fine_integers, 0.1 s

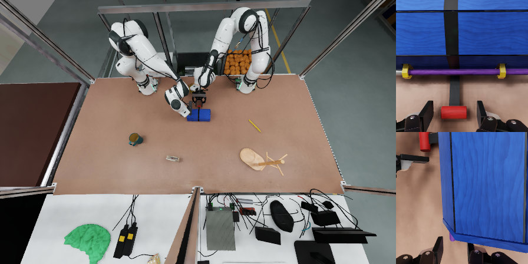R 270 -123 38, -42 3 -91, 91 -5 -42, 34. L 216 25 18, 51 -3 -86, -5 -100 1, 58. Camera 859 38 1039, -33 -2 -94, 0 100 -2
26984,-12275,3794,-20267,-19188,4154,3404,21554,2477,1839,30096,-702,8279,5815

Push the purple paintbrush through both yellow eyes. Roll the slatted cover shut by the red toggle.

27116,-15013,9994,-20148,-19145,4075,3410,19027,2718,7022,30129,-696,8305,5837
